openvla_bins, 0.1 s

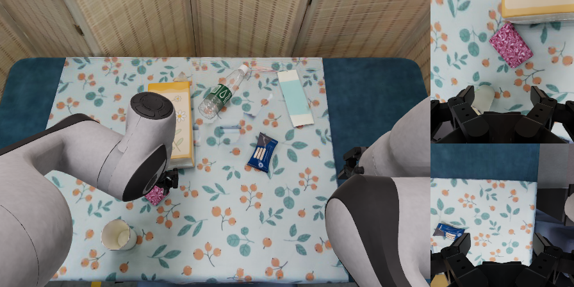R 248 106 570, 2 42 91, -1 91 -42, 85. L -170 118 759, -21 55 81, 97 2 24, 79. Camera 870, -1 -40 -92

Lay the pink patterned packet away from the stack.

128 128 128 128 128 128 255 128 128 138 138 115 95 237
